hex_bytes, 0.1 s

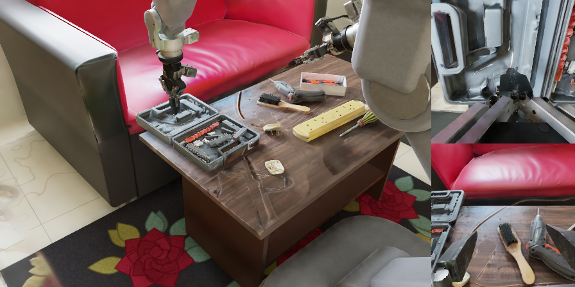R 250 515 1124, -60 58 55, 67 -1 74, 88. L -122 649 1033, 1 100 0, 68 -1 -73, 1. Camera 705, 0 59 80, 100 0 0

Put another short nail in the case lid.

8008008008008008000008087FE893800800800FFF
